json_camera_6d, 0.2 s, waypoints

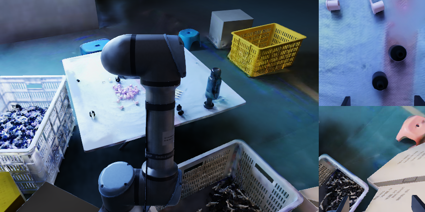R 628 48 706, 20 41 89, 90 27 -33, 88. L 7 -7 1338, 1 78 63, 88 -30 37, 87. Camera 901, 0 -78 -63
{"right": {"position": [0.628, 0.048, 0.706], "rotation": [0.380, -0.869, 0.315, 0.902, 0.273, -0.335], "gripper": 0.088}, "left": {"position": [0.007, -0.007, 1.338], "rotation": [-0.475, -0.550, 0.687, 0.880, -0.302, 0.366], "gripper": 0.087}}

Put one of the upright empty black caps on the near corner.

{"right": {"position": [0.628, 0.048, 0.706], "rotation": [0.380, -0.869, 0.315, 0.902, 0.273, -0.335], "gripper": 0.088}, "left": {"position": [0.008, -0.005, 1.341], "rotation": [-0.477, -0.548, 0.687, 0.879, -0.301, 0.371], "gripper": 0.088}}
